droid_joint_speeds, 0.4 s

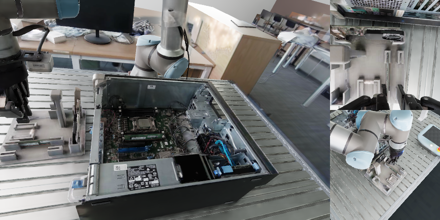R joints 33 -78 105 -118 -91 29, 401 -382 139, 0 0 -100, 100 7 0, 20. Camera 774 -177 505, -70 31 -64, 22 95 22

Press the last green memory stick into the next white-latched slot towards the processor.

[0.00, 0.00, 0.00, 0.00, 0.00, 0.00, 0.77]
